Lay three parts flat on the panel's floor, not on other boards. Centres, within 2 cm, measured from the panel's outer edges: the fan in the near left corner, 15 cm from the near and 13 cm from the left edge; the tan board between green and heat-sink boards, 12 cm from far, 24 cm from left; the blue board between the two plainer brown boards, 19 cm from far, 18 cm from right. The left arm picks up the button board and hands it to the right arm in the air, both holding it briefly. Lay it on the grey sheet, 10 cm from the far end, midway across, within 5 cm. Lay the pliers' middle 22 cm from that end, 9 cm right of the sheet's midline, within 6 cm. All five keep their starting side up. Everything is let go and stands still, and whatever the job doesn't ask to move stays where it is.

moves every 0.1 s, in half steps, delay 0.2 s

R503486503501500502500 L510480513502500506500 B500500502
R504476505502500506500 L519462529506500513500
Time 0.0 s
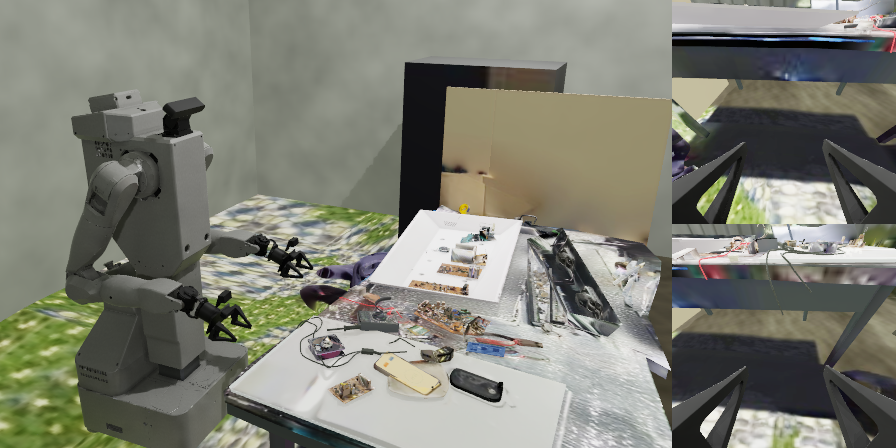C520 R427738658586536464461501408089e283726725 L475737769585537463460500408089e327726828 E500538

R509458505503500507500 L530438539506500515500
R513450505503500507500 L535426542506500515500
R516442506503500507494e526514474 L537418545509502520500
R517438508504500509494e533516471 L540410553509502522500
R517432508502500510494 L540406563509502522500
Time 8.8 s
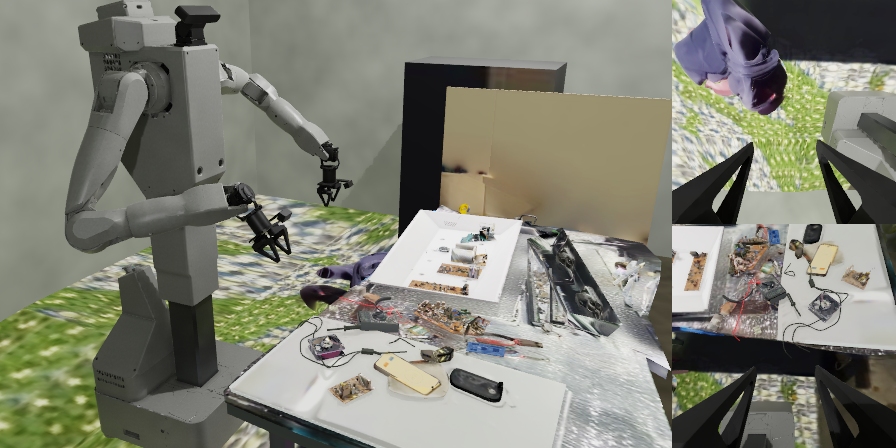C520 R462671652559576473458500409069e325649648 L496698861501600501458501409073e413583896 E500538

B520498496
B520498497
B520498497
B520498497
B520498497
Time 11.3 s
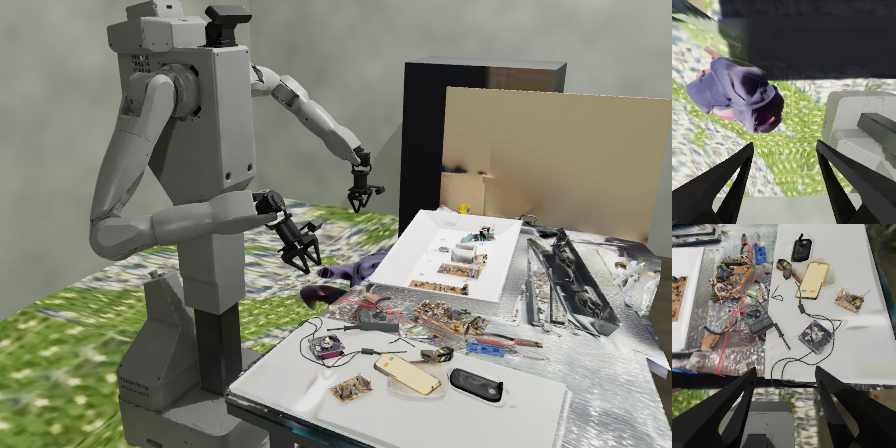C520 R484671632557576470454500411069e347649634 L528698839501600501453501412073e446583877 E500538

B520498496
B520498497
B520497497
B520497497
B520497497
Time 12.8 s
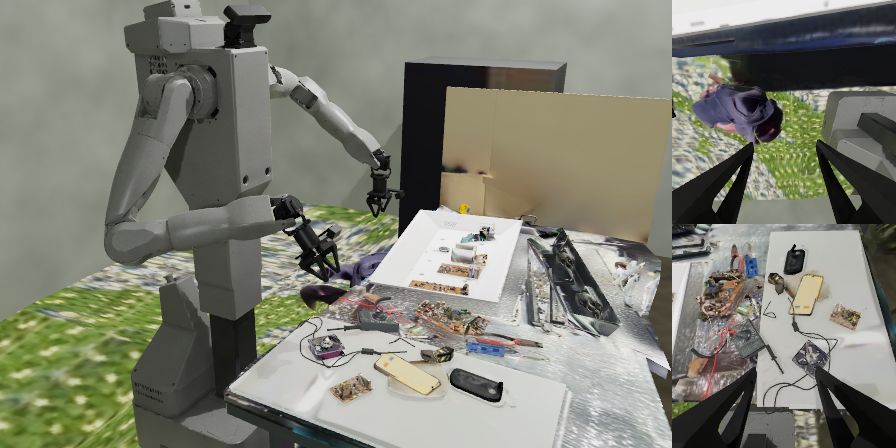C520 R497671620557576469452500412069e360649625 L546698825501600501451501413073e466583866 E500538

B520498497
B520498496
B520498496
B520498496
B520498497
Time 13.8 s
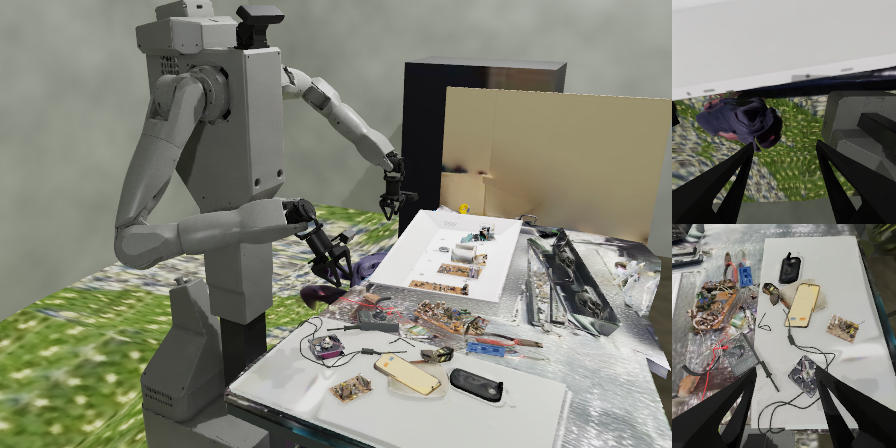C520 R506671611556576468450500413069e369649619 L559698815501600501449501414073e479583858 E500538

B520498496
B520498497
B520498497
B520498497
B520498496
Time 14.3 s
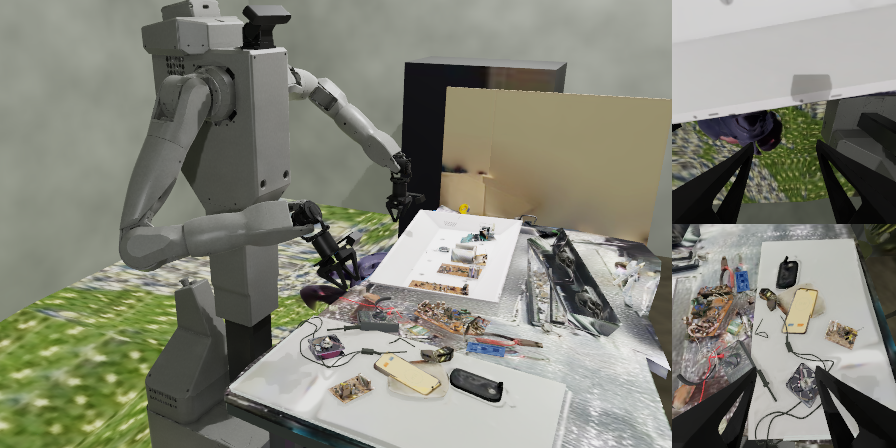C520 R510671607556576467449500414069e373649616 L566698810501600501449501414073e486583854 E500538

B520498496
B520498497
B520498496
B520498497
B520498497
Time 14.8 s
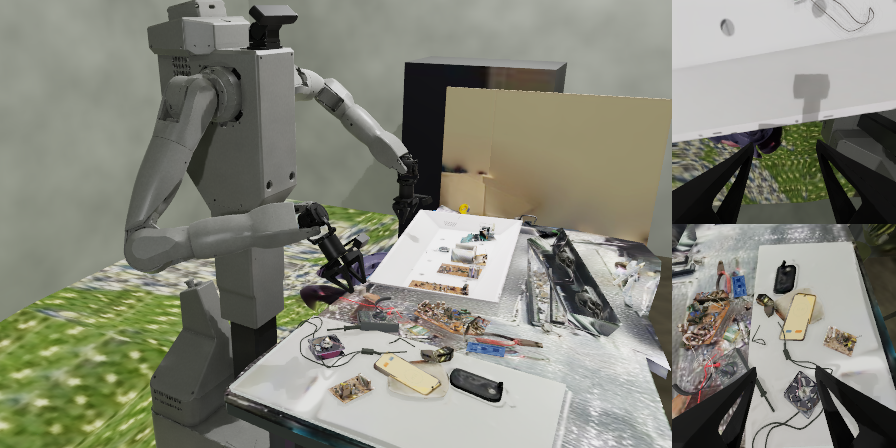C520 R514671602555576466448500414069e378649613 L572698806501600501448501415073e492583849 E500538

B520498496
B520497496
B520497496
B520498497
B520498497
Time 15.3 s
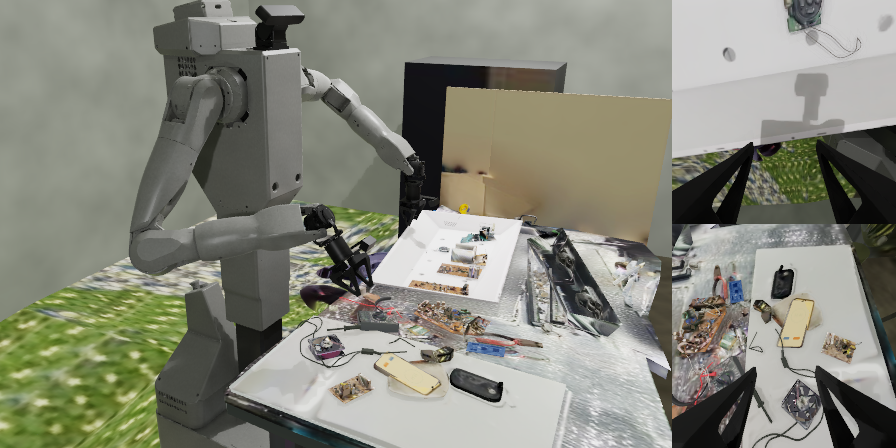C520 R518671598555576466447500415069e382649610 L578698801501600501447501415073e499583845 E500538

B520498497
B520498496
B520498496
B520498496
B520498496
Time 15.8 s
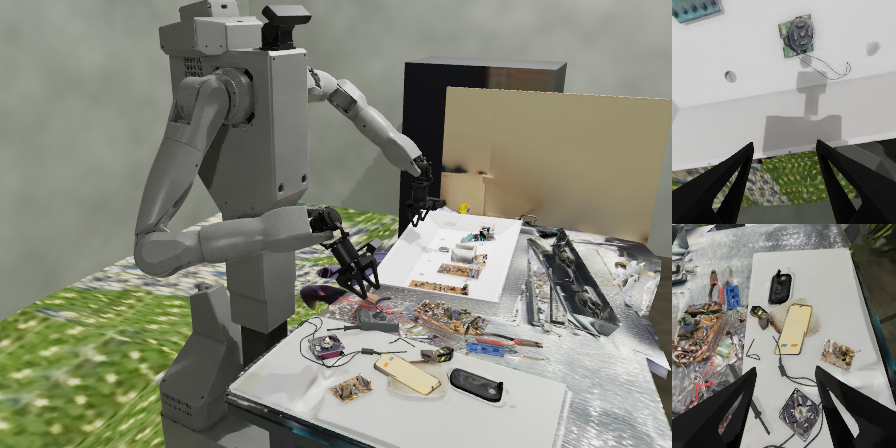C520 R522671593555576465447500415069e386649606 L583698795501600501446501416073e505583841 E500538

B520498497
B520498497
B521498497
B521498497
B521498496
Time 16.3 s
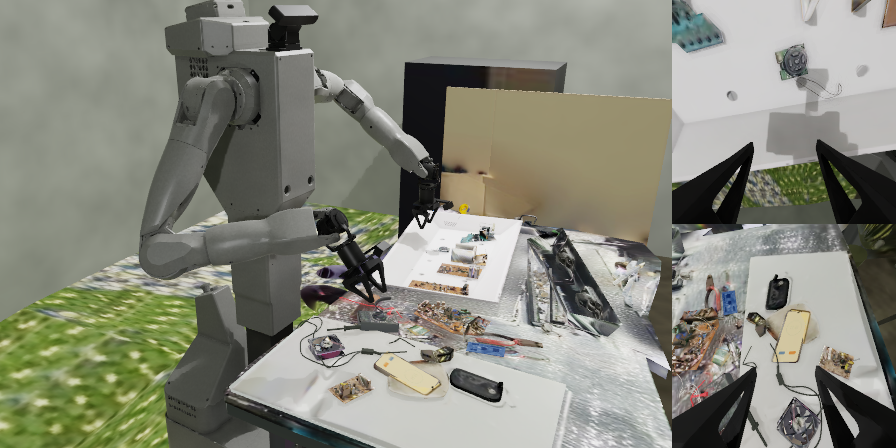C520 R526671589554576465446500416069e390649603 L589698790501600501445501416073e511583836 E500538

B520498496
B520498496
B520498497
B520498496
B520498497
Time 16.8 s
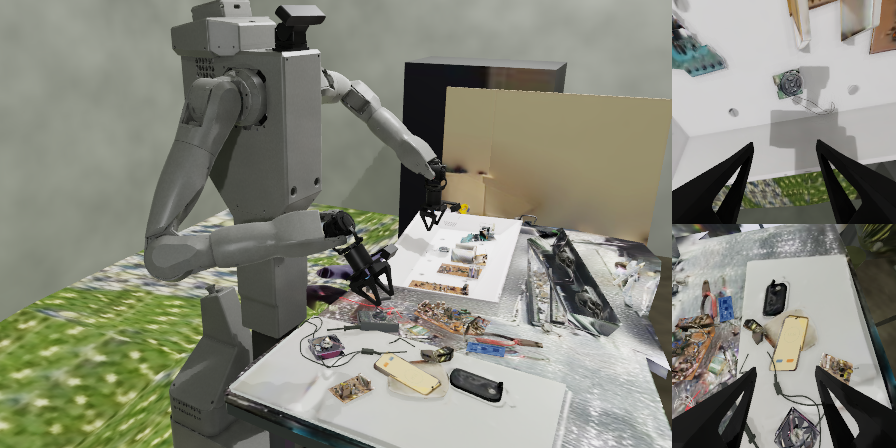C520 R530671584554576464445500416069e394649600 L595698785501600501445501417073e518583832 E500538

B520498497
B520498496
B520498496
B520498496
B520498497
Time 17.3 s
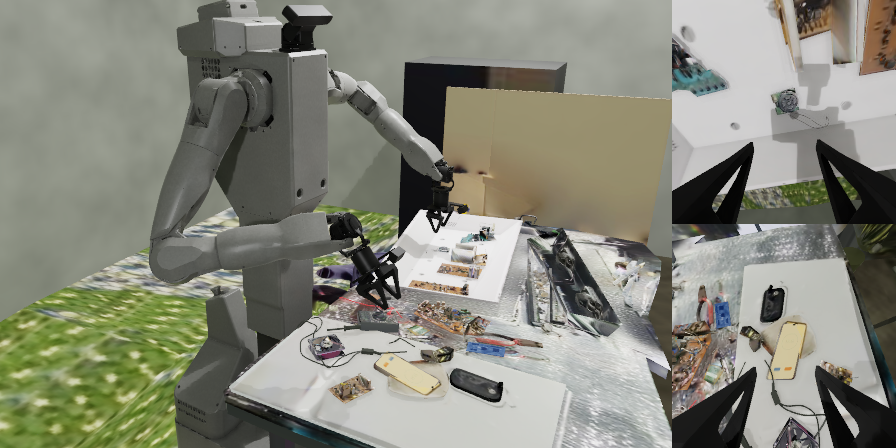C520 R534671580554576464444500417069e399649596 L601698780501600501444501417073e524583827 E500538

B520498497
B520498497
B520498497
B515498497
B510499498
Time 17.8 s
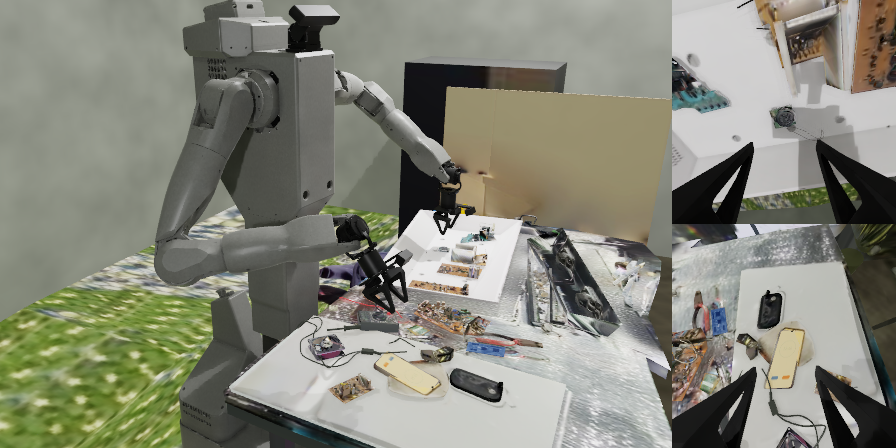C520 R538671575553576463444500417069e402649593 L607698775501600501443501418073e530583823 E500538

B506499499
hold
hold
hold
hold
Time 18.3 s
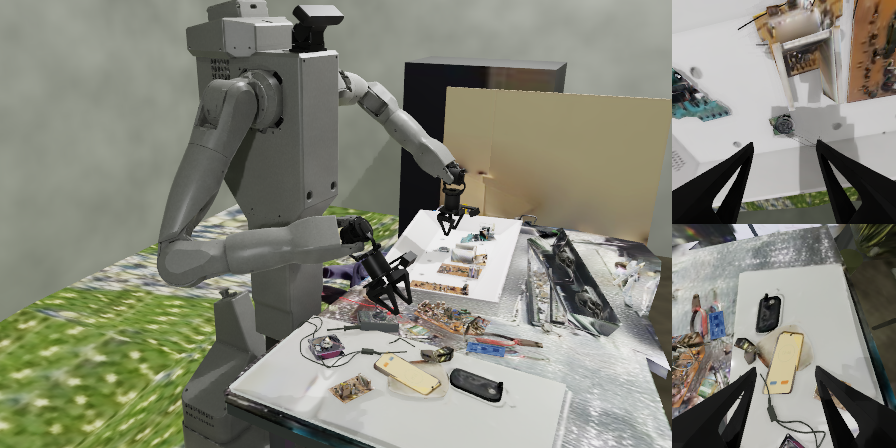C520 R540671573553576463443500418069e404649591 L609698772501600501443501418073e533583821 E500541

E500651
E500651
E500611
E500536
hold
hold
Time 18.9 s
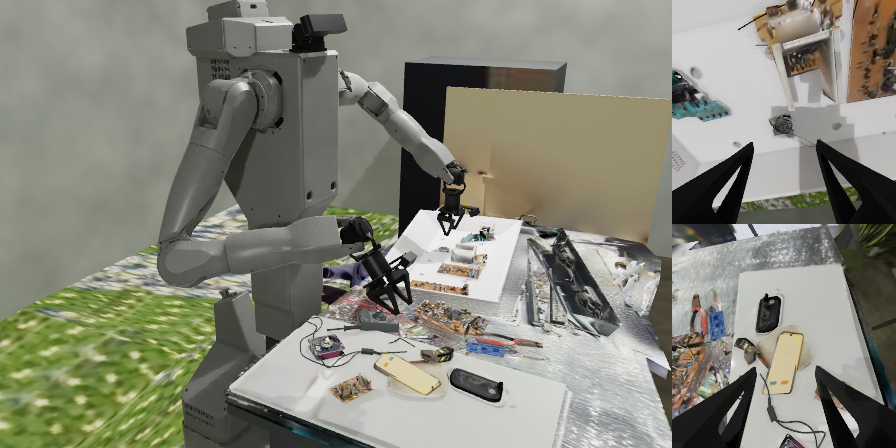C520 R540671573553576463443500418069e405649591 L609698772501600501443501418073e533583821 E500568

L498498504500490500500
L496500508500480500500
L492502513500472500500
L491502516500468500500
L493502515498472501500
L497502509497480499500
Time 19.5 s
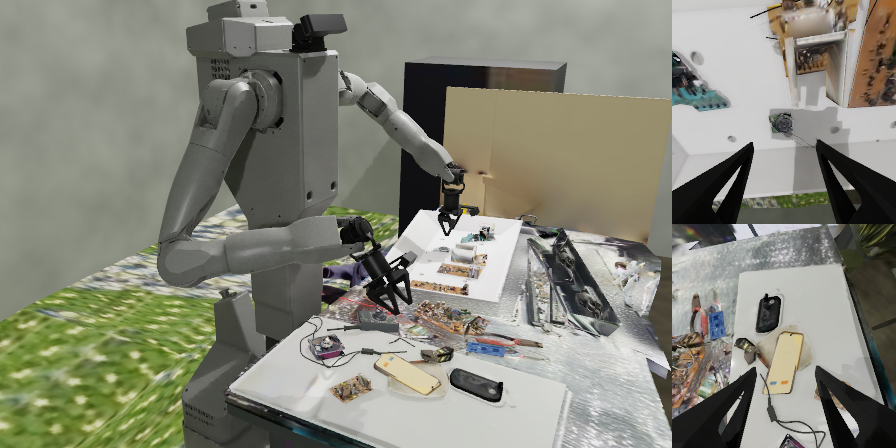C520 R540671573553576463443500418069e405649591 L608699774501600501456501410073e532584821 E500568

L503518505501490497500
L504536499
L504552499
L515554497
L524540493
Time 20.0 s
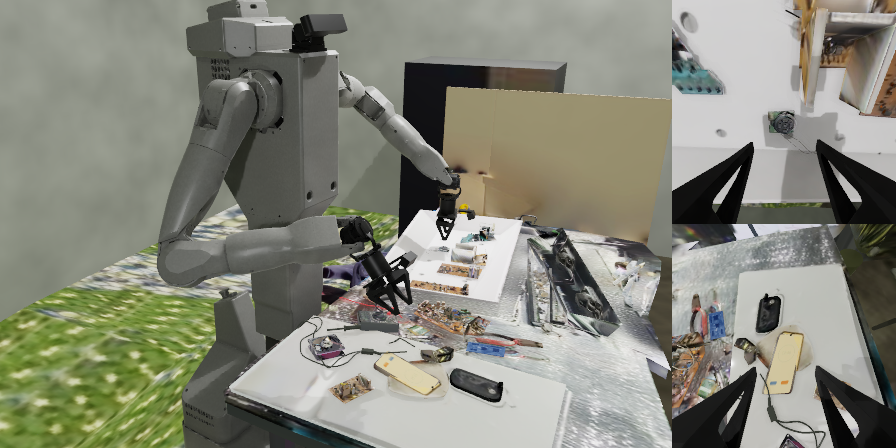C520 R540671573553576463443500418069e405649591 L605706776499600501467501406073e530587821 E500568

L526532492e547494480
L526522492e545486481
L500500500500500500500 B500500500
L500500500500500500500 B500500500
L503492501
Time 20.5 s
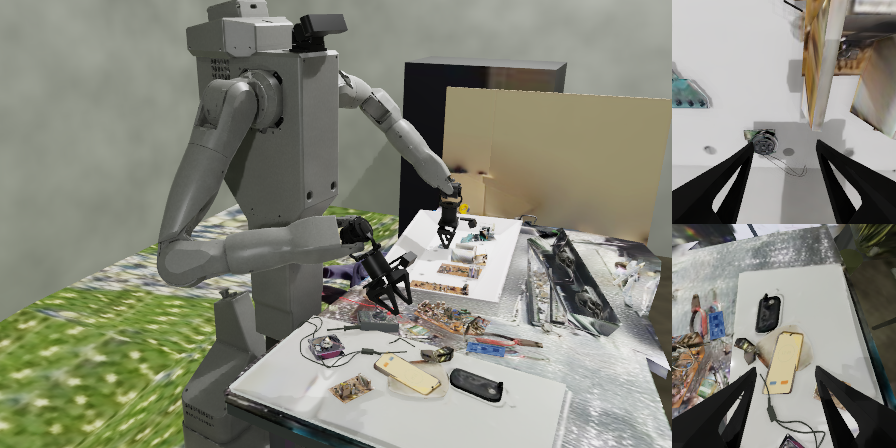C520 R540671573553576463443500418069e404649591 L608712775501600501466501406073e535588818 E500568

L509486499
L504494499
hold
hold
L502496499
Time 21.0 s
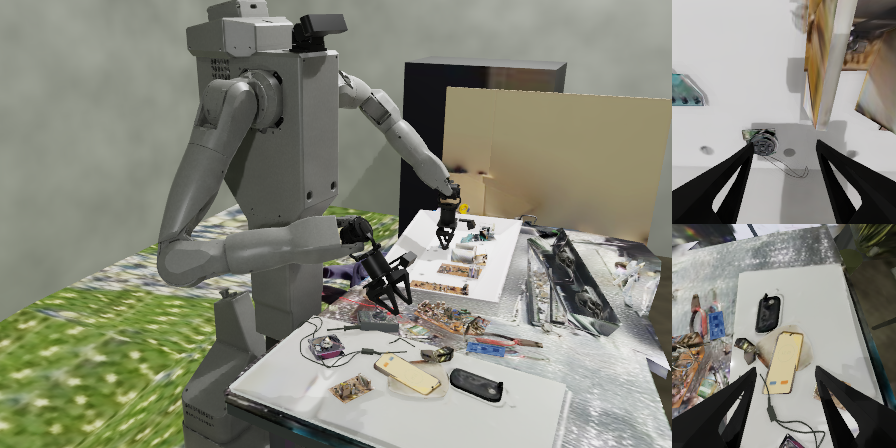C520 R540671573553576463443500418069e404649591 L607713776500600501467501406073e535588818 E500568

L502488499
L500480500
L505480514e519458504
L505488528502502499500e518460502
L514498541
L516508545
L510522532
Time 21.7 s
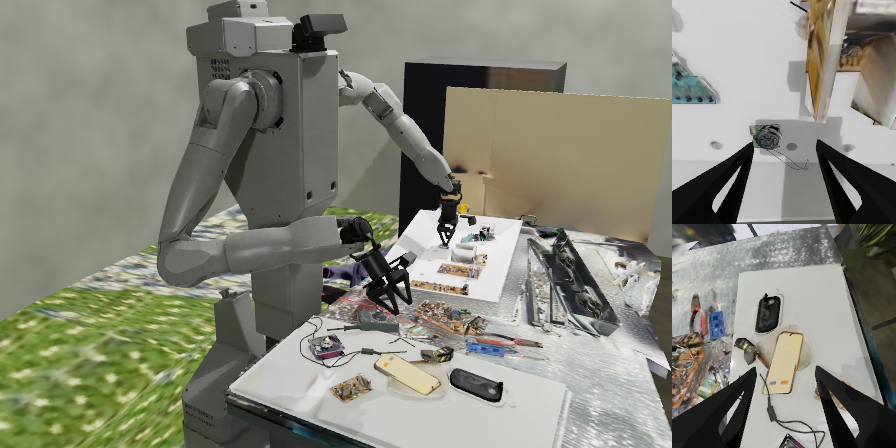C520 R540671573553576463443500418069e404649591 L609709777501600500466501406073e538584818 E500568

L509528516
L517520496
L524512488e527498486
L523504491e530486487
L518496497
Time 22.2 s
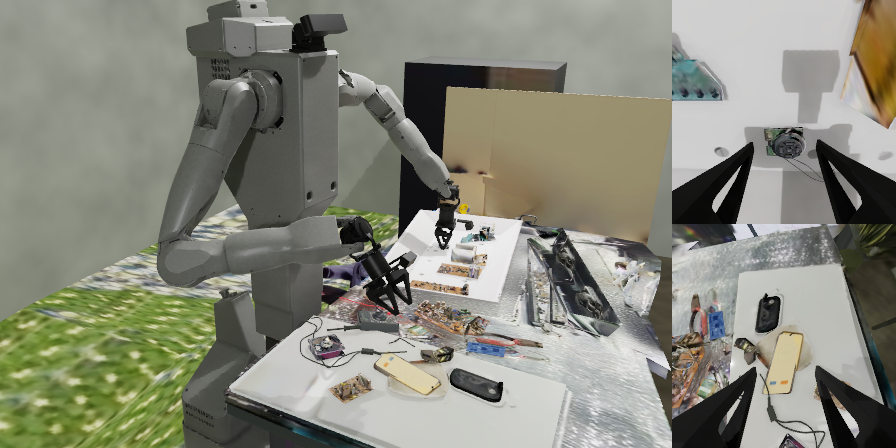C520 R540671573553576463443500418069e404649591 L607717784499600502466501406073e539585817 E500568

L514494500501502497460
L505498497499500498460
L501500497500500500460
L499500498500500500461
L502498499500500500476e506494498
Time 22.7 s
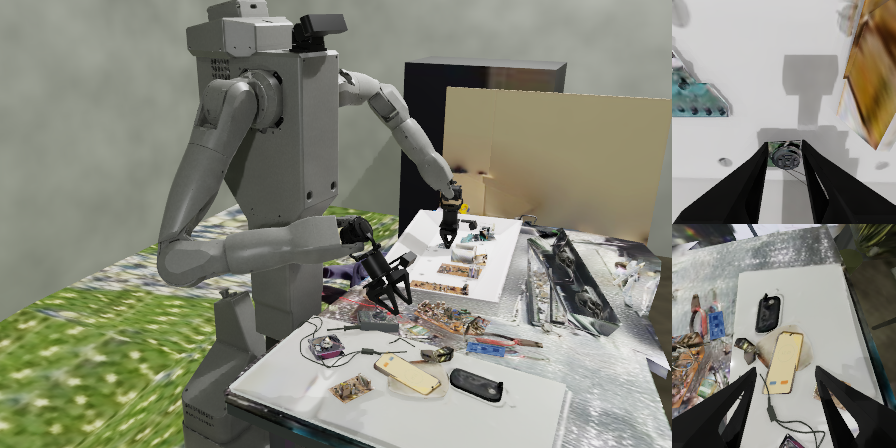C520 R540671573553576463443500418069e404649591 L611717783501600501466502406031e543583816 E500568

L502498499500500500494
hold
L507494500
L507496500
L504478499
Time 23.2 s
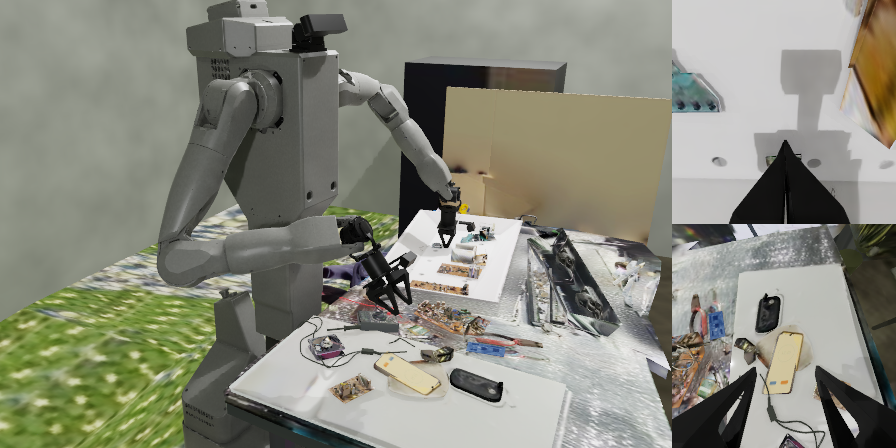C520 R540671573553576463443500418069e404649591 L609718783500600502466501406000e543583815 E500568

L504462499
L502444503e617346451
L499434506e633324429
L501432502e614340433
L508428502e593360441
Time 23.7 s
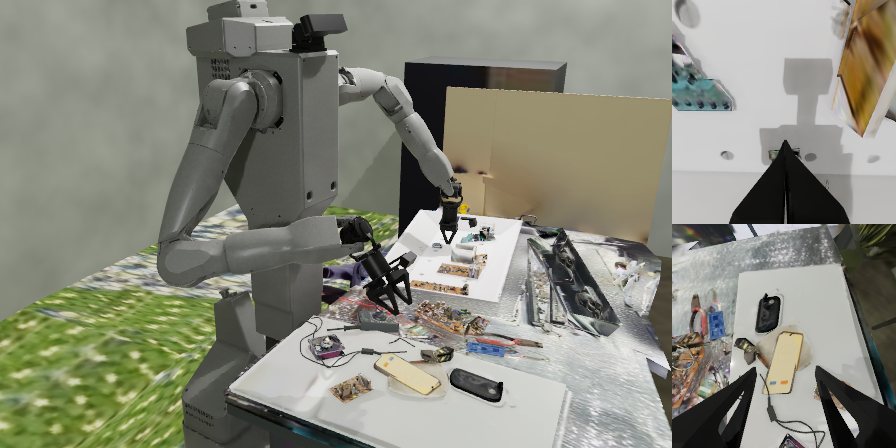C520 R540671573553576463443500418069e404649591 L610714783501600500467501406000e549574814 E500568

L517436503e569390452
L524446500e547420465
L525462497e525452480
L515482494
L499498496
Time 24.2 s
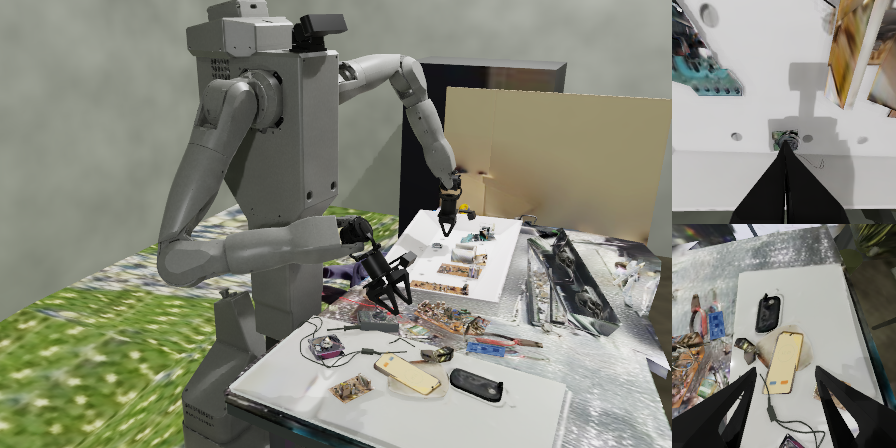C520 R540671573553576463443500418069e404649591 L609706784500600502466502406000e561557807 E500568

L494500499
L496500498
hold
hold
hold
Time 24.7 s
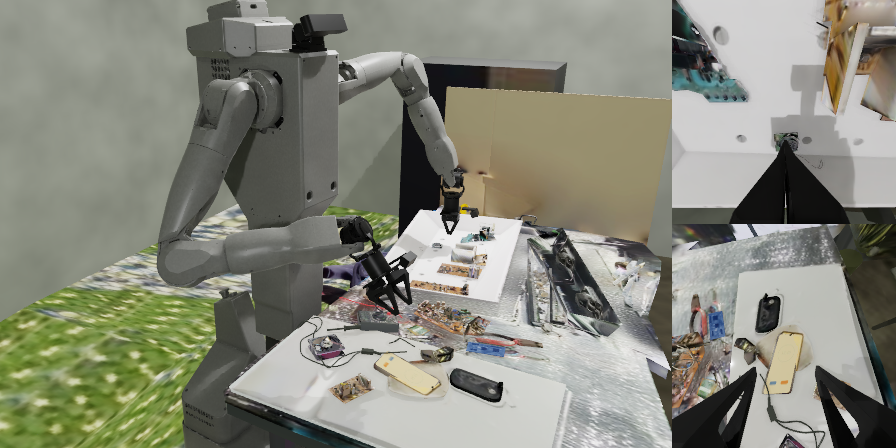C520 R540671573553576463443500418069e404649591 L611704783501600502465502406000e563555806 E500568

L491502501500500500540
L485502503500500500540
L477502506500498500540
L476500507500498500540
L482498505500500500531e492492506
L488498504499500498517e491496508
L498504497
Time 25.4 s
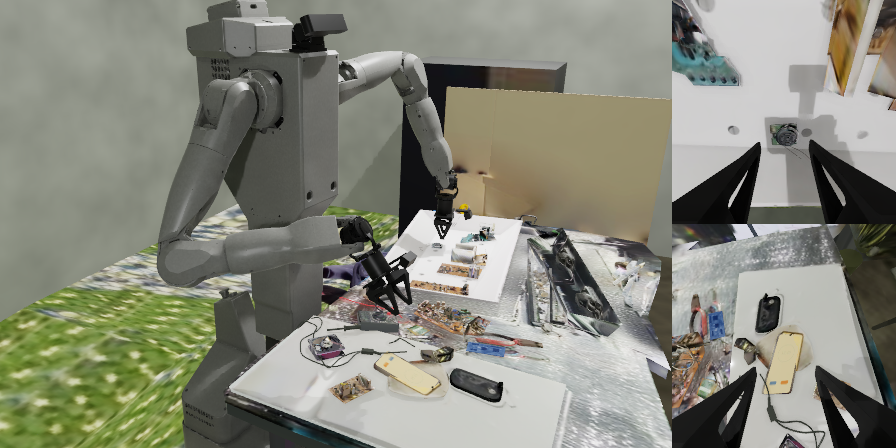C520 R540671573553576463443500418069e404649591 L605706785500600501467501406063e562554806 E500568

L493514497
L496522501
L497528502
L498528504
L495528506
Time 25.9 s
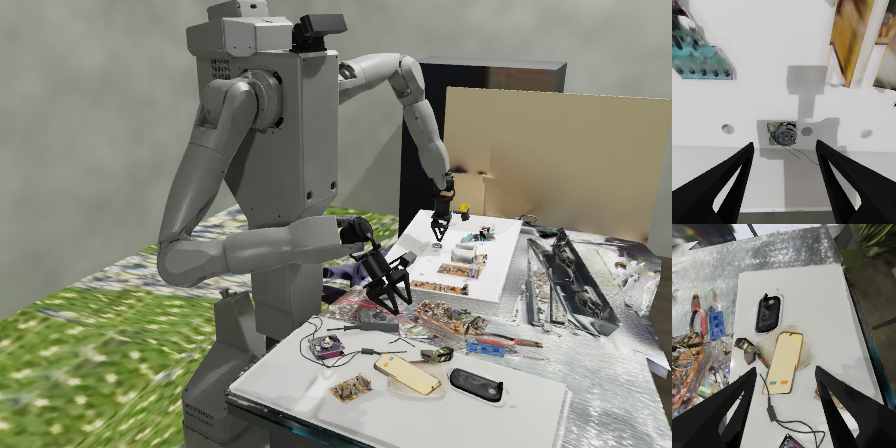C520 R540671573553576463443500418069e404649591 L603709784501600500467501406073e560557808 E500568

L493524505
L498512504
L499508503
L502510503
L507512503
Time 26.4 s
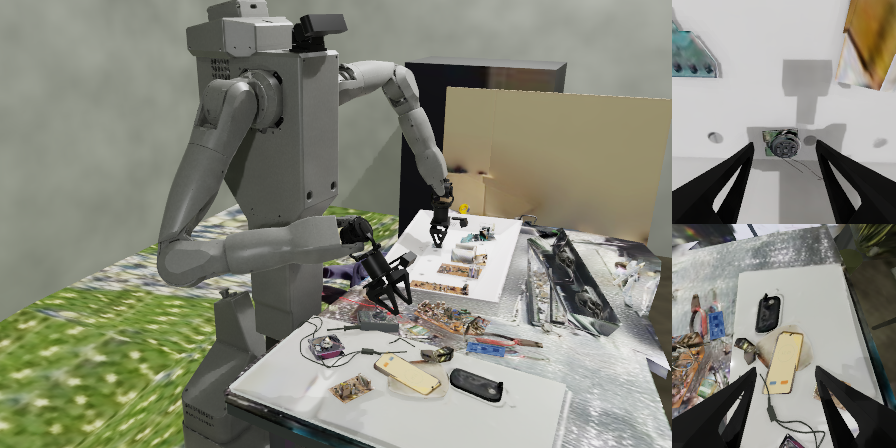C520 R540671573553576463443500418069e404649591 L602715785500600500467500405073e555566812 E500568

L501510502
L498508501
L502504503
L507500503
L506498501
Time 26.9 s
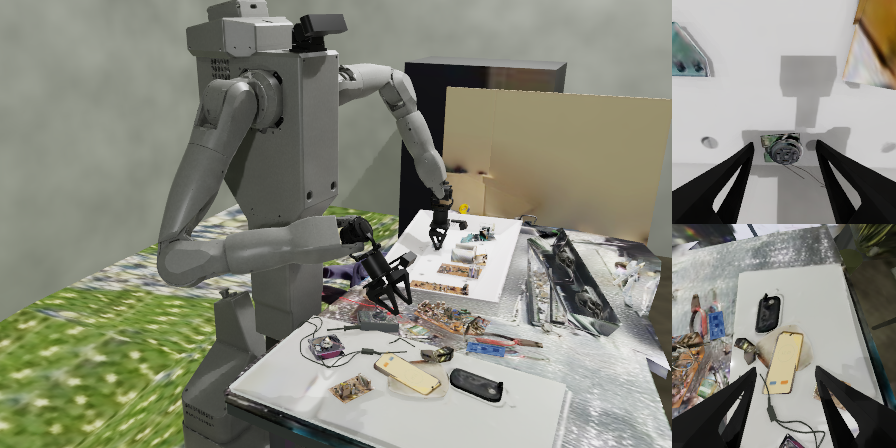C520 R540671573553576463443500418069e404649591 L602717785500600500467500405073e552570813 E500568

L504498502
L504498502
L504496502
L503496501
L503496501
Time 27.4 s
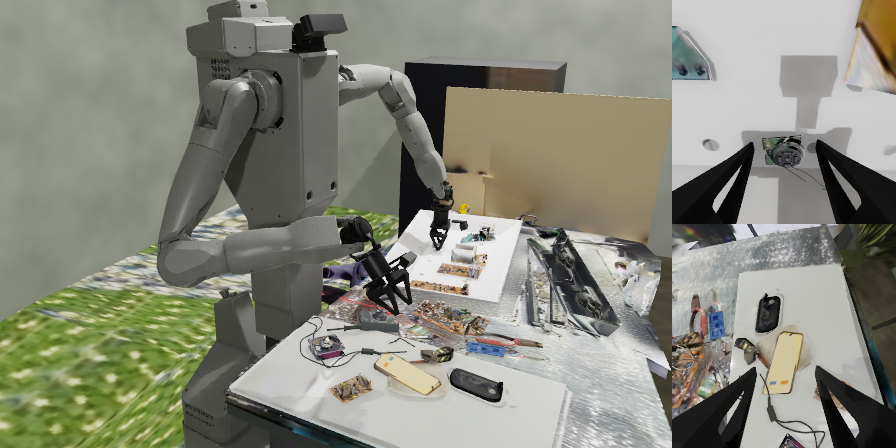C520 R540671573553576463443500418069e404649591 L602718785500600501467501406073e552571813 E500568

hold
L504496502
L504498502
L503498501
L503496501
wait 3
L501498502502500499491
L498500501502500499491
L499500498500500500460
L499500498498500501460
L499498498500500500460
L501498497500500500460
L501498497500500500460
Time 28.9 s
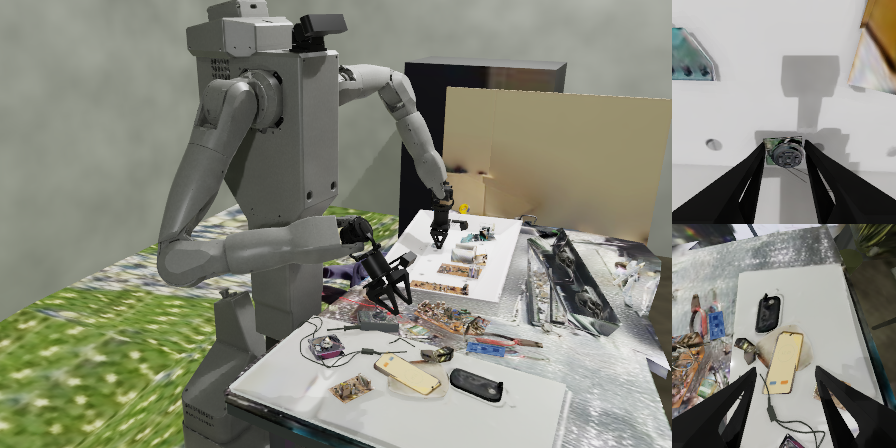C520 R540671573553576463443500418069e404649591 L603718786501600502467502406046e552571813 E500568

L502498499500500500460
L499482498
L501464497
L504444499
L512432504
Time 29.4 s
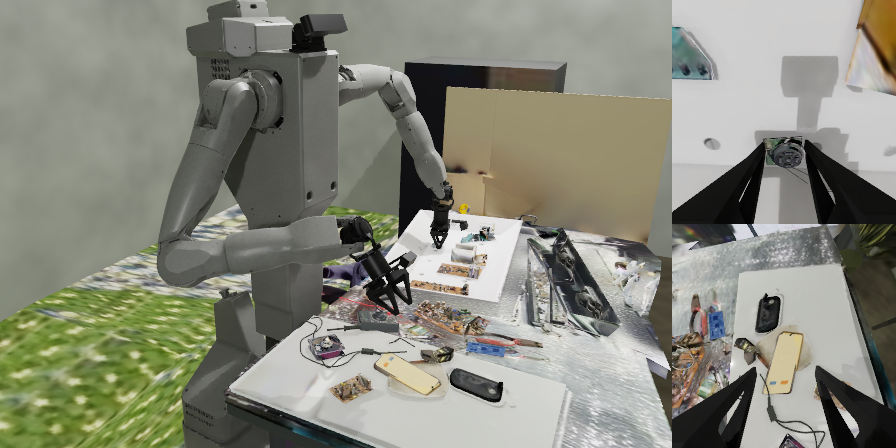C520 R540671573553576463443500418069e404649591 L602717785500600501468501405046e553569812 E500568

L509444503
L504458499
L505478497
L498492497
L498498497
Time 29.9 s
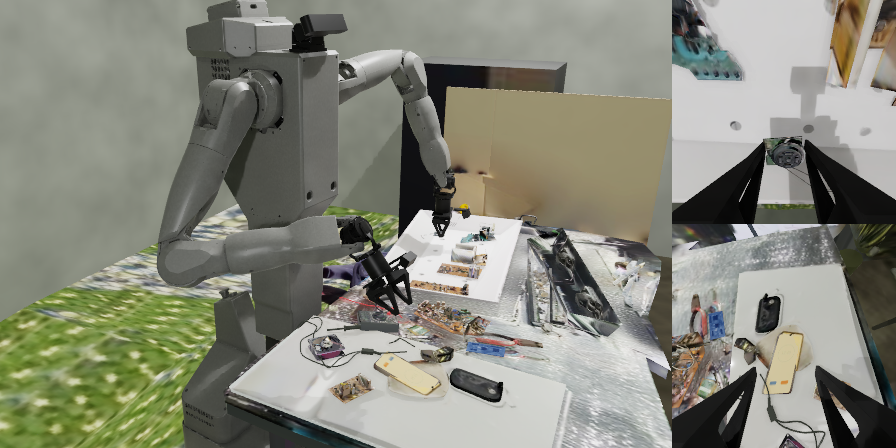C520 R540671573553576463443500418069e404649591 L604705785501600502467503406046e562552806 E500568

L498498497
L501498497
L501496497
L501496497
L501498497
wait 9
R505500511495494496500 L499488474494498499490
R510502522488490494500 L499476450491496497490
R513504532483486493500 L497468432489496495490
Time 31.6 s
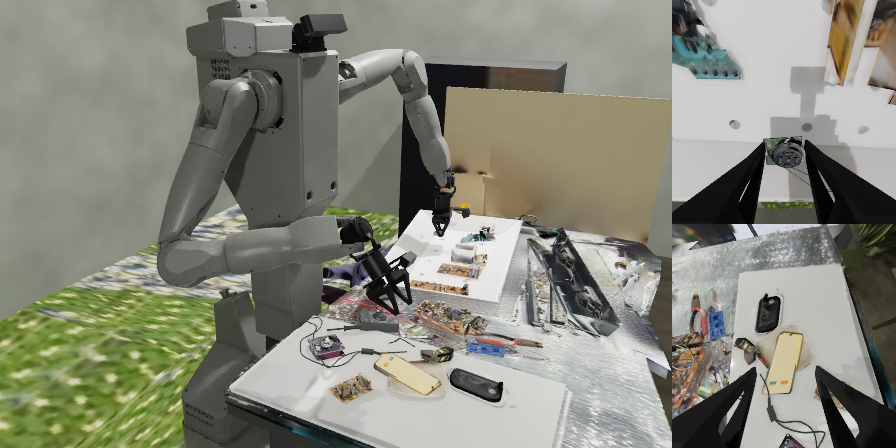C520 R540671573554576463443500418069e404649591 L603705784501600501467502406046e563551805 E500568

R513500530482486491500 L504462429490496492490
R513498525483488490500 L504466436491496494490
R515496521482488491500e493498505 L503468434489496495490
R515498526482486491500e495502513 L500470437491496494490e490488507
R515502536483486490500 L499466432490496492490e488490511
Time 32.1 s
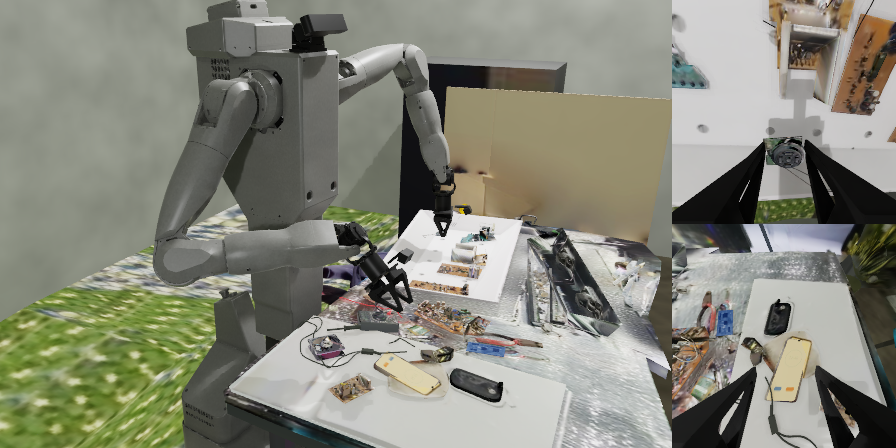C520 R543673580563566459453491412069e402647589 L603699768505599491472493404046e564546804 E500568

R506510530492492496500 L503474452492498496490
R506508523489492495500 L503476444491498497490
R513498518484490491500e496504512 L497478443492496496490
R514502531482486491500e497506517 L495474426489494495490
R508502521489492495500 L497482451491498497490e487510514
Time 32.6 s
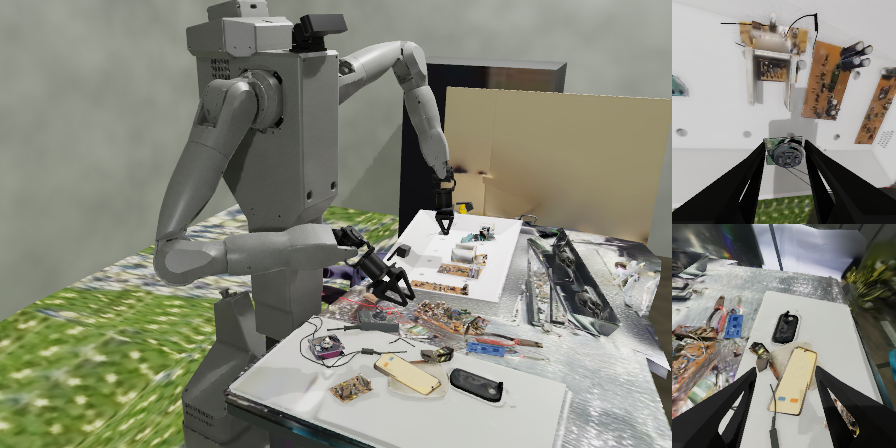C520 R546674587572556458460482410069e401647590 L602693756509598485474488404046e563544805 E500568

R508506529491492494500 L500484454492498496490e484518516
R512502528486490490500 L502484440492496496490
R516504533482486491500e501502509 L495480419488496496490
R510502518489490495500e499504513 L496486445489498498490
R510500515488494494500 L498490455493498497490
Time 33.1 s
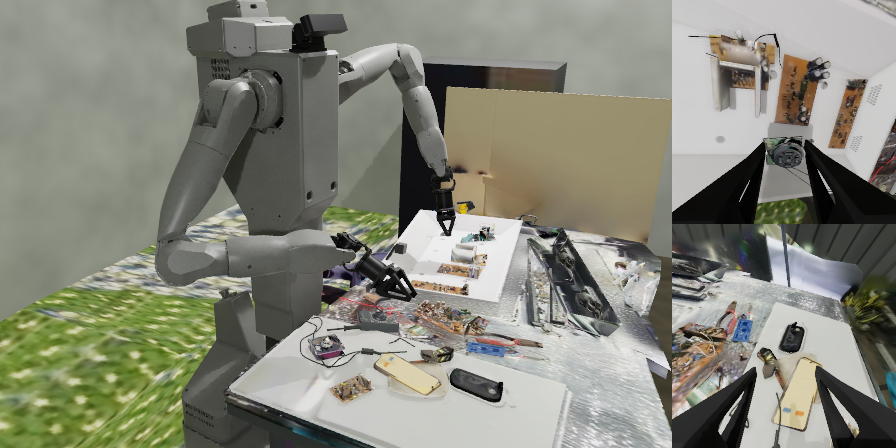C520 R549675595579545459468473409069e400648592 L602689741513597478477481405046e560548807 E500568

R512502528484490491500 L502488443492496496490
R515506539483486493500 L494488424488494496490
R511502519489492495500 L490490444490496500490
R516492513489492491500 L493494451493496500490
R518494522483488490500 L497490443493496497490
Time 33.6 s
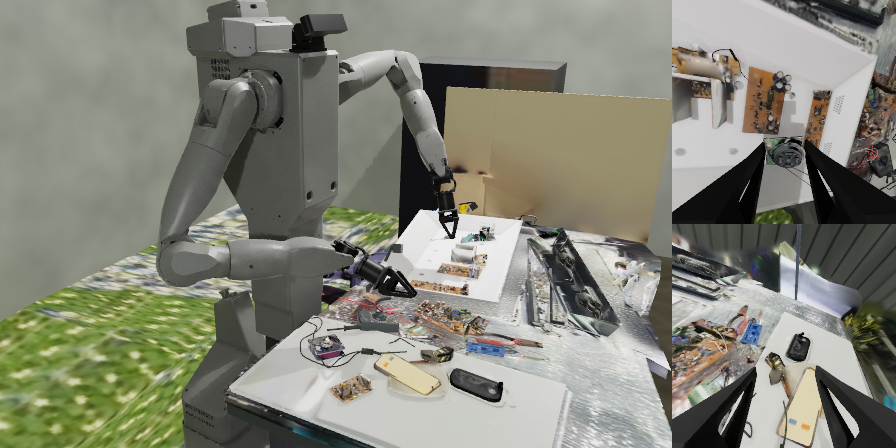C520 R551677602585536462475464410069e401648592 L601686726517594469479473406046e559555809 E500568

R516502533482486491500e509502503 L498486423488496496490
R510502518489492495500e504504509 L491490445489498498490
R511500516488494494500 L493494451492498498490
R515500529486488490500 L501488441492496496490
R517504539483484490500 L497488422488496496490
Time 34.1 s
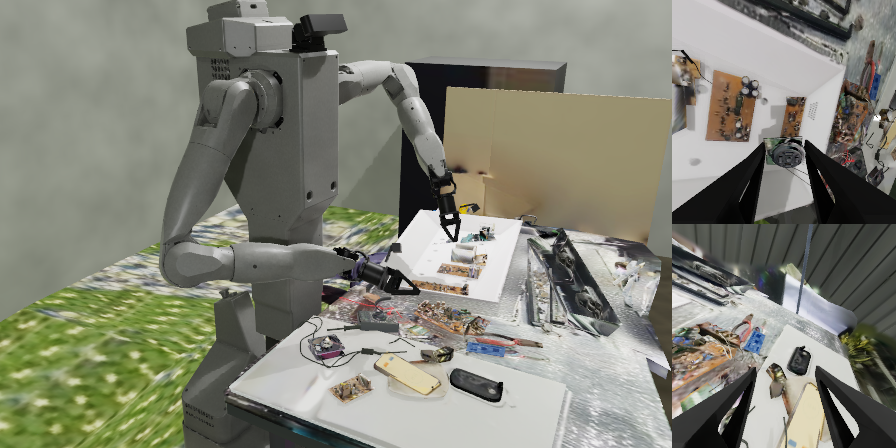C520 R554676606590525465479454414069e403649592 L601684713520591463482466408046e556566810 E500568

R513500518489492495500 L489492442489498498490
R515496514488494494500 L492494447490498500490
R517494525483490490500 L499490442491496497490
R520500535480486489500 L501486421485494496490
R514500520489492495500 L493492444489498498490
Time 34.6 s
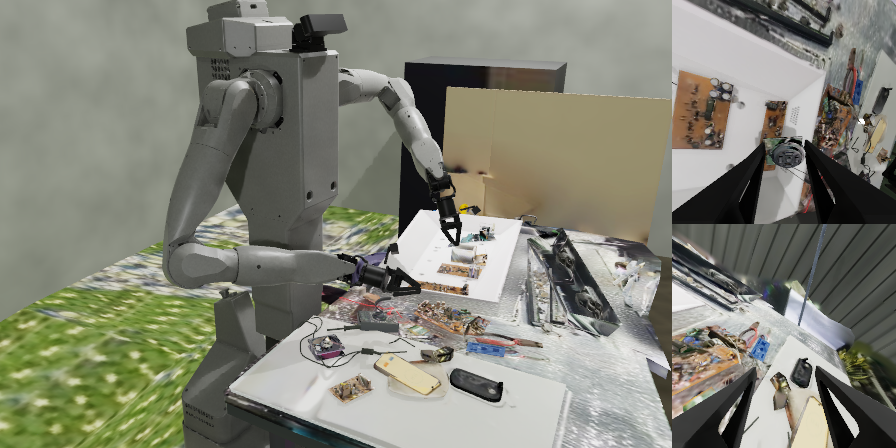C520 R557678613595515471484445418069e405649591 L600682700523588458484460410046e553579810 E500568

R514496517490492492500 L495492447491498497490
R517496525486488490500 L501490441489496495490
R520500535480486489500 L501486421485494496490
R514498520488492494500e513504508 L496490445489498498490
R514496520490492492500e511504509 L498492448490498500490
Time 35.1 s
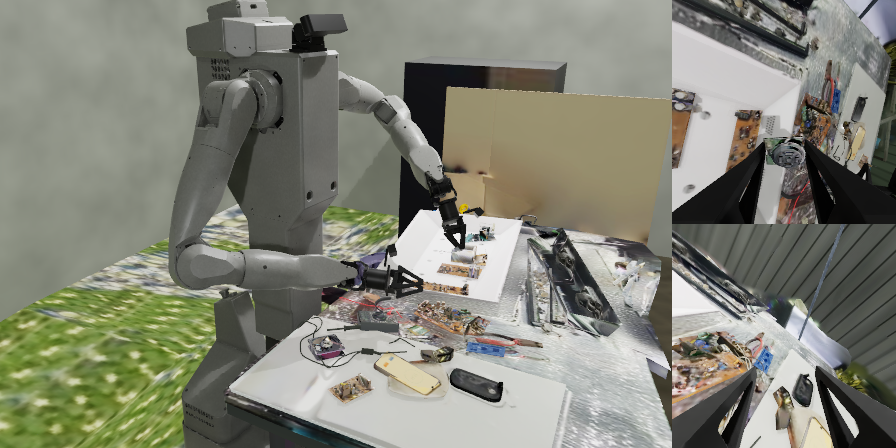C520 R559679620598505480488436424069e409650590 L601680684528582450485452414045e549596807 E500568

R515496526486490490500 L501492441489496498490e477570470
R516506537482486491500 L502488423485494496490e470590457
R512504524489490495500 L489494442487496499490
R521494512491494494500 L491496445487498499490
R526490516488492494500 L502494443488496496490
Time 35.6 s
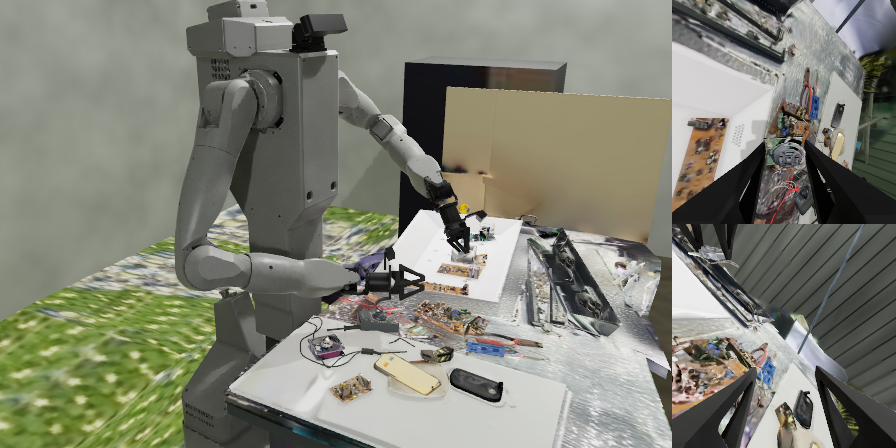C520 R562680628599497489490428432069e413651591 L600678669531575442487443419045e545612800 E500568

R529494524487490492500 L506488425485494496490
R520494518493494493500 L497488443487498499490
R524494510495496496500 L494494446487498499490
R532492507495496496500 L502496443486496497490
R540492509495496496500e532508514 L504492424481494496490
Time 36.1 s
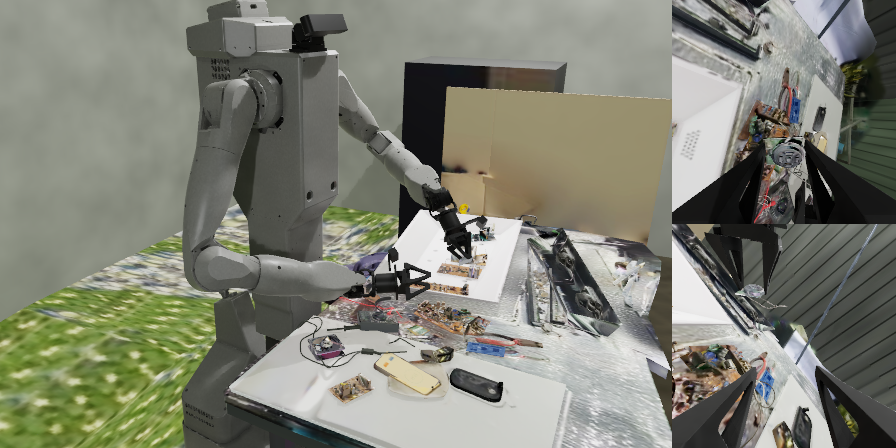C520 R566680631600492495490423437069e418652591 L599676655533568435488434425045e541625791 E500568

R531490506e522506514 L493492444486498500490e479546459
R532488504 L494494453490498500490e478540462
R537492504 L496500456490498500490
R540492499 L499500457489498498490
R534486500 L501492463491498497490
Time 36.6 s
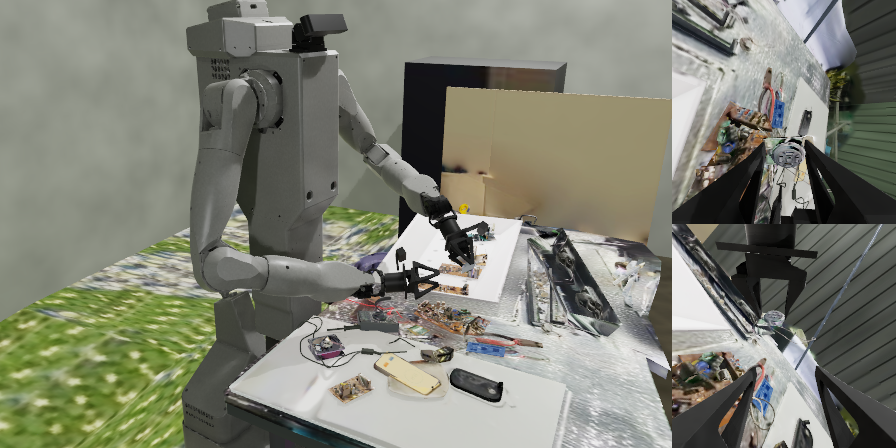C520 R573680632599490497491422439069e423653593 L598676642536560429489427433045e538634782 E500568

R529488499 L497496475494498499490
R526492499 L499498481
R525494497 L501498487497500499490
R523490498 L501498487
R522490500 L500498490497500499490
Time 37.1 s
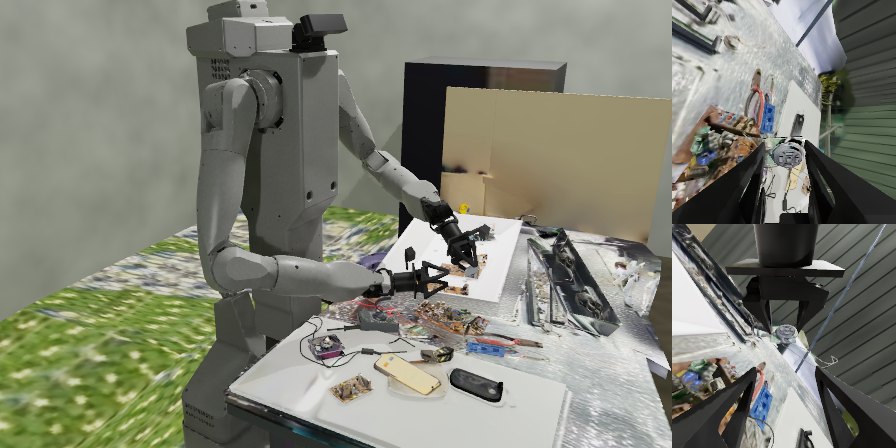C520 R580679633599490498491421439069e429654595 L599675635538555426490423437045e536639777 E500568

R516492499 L500500493
R515494497
R515492497
R515494497
R512492499
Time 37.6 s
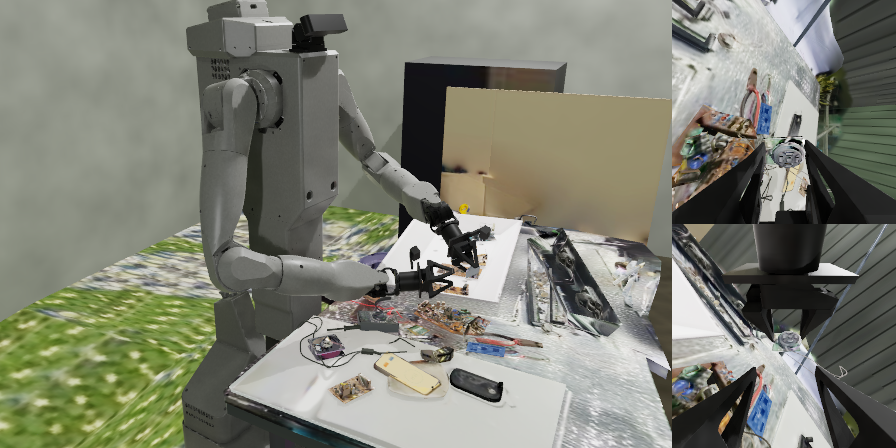C520 R583678633599490498491421439069e432654595 L599675634538554425490422439045e536640775 E500568

R507492500
R504494499
R503494498
R503494498
R503494498
R503494498
R503494498
R503496498
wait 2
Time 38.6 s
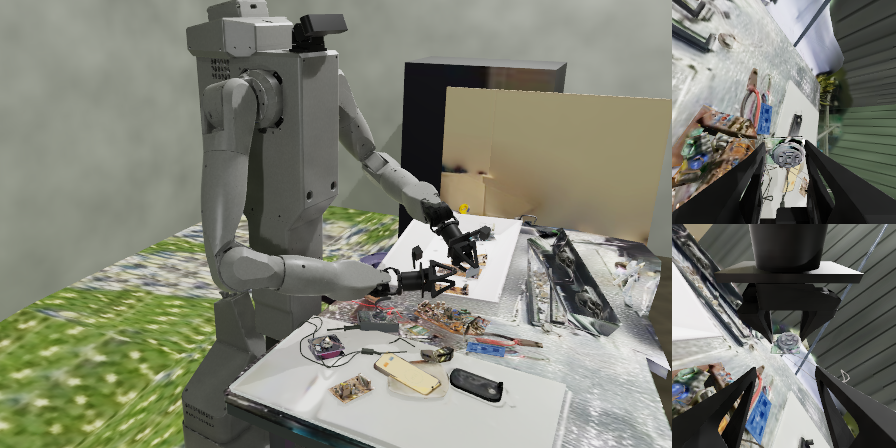C520 R585678632599490498490421439069e433654596 L599675634538554425490422439045e536640775 E500568

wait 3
R512496499
R523494498
R532492500
R532488500
R526492502500502500500
R516496501
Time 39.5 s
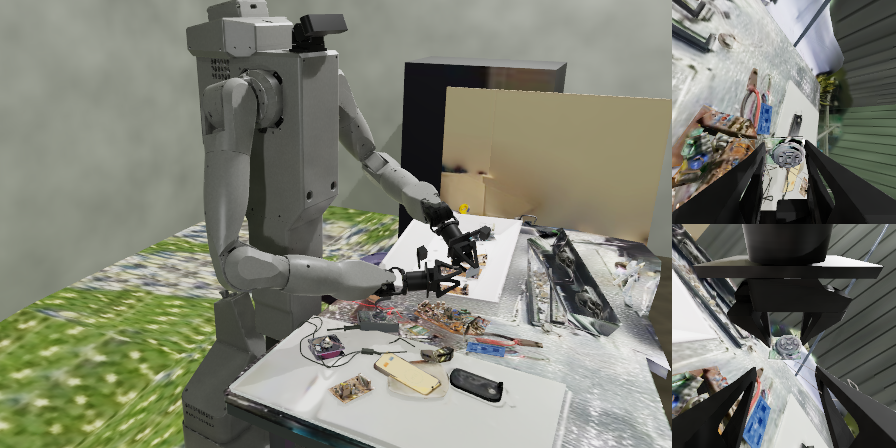C520 R589678632599490498490421439069e436654597 L599675634538554425490422439045e536640775 E500568

R513498501
R512498499
R515496497
R513496498
R512496499
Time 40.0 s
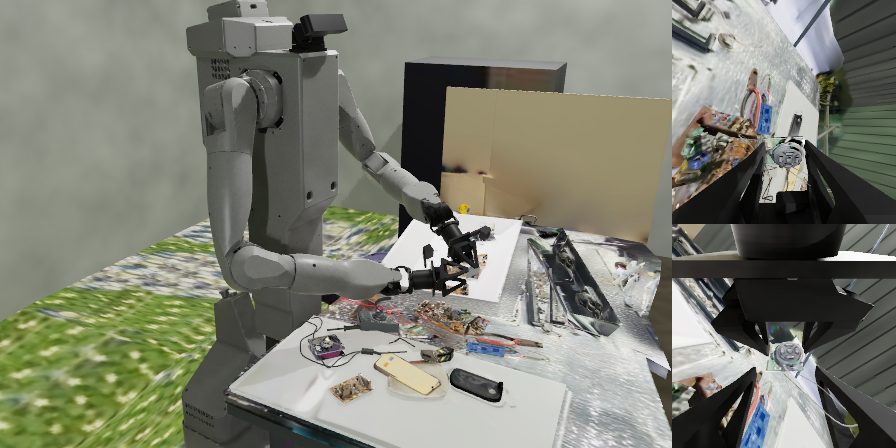C520 R593677632599490497490421439069e440655598 L599675634538554425490422439045e536640775 E500568

R510496500
R506498501500500500493
R503498501500500500493
R500498500500500500486
R500498500500500500486
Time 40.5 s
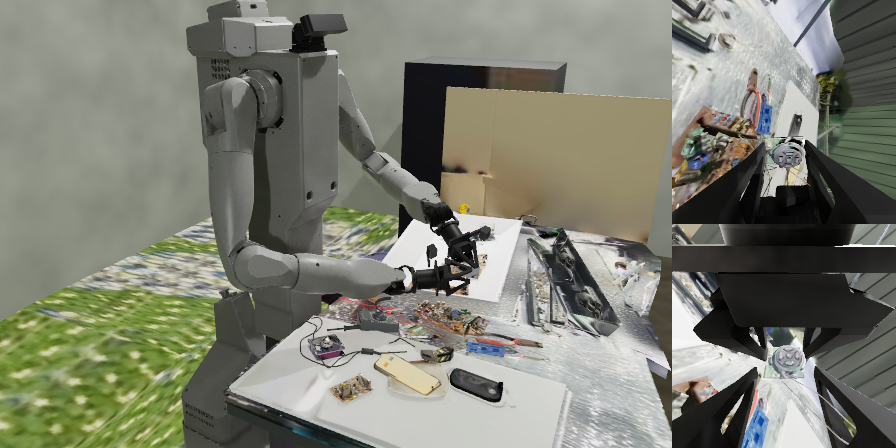C520 R595677632599490497490421439064e442655598 L599675634538554425490422439045e536640775 E500568

R500498500500500500486
R500498500500500500486
R500498500500500500486
R498498501500500500486
R500498500500500500493
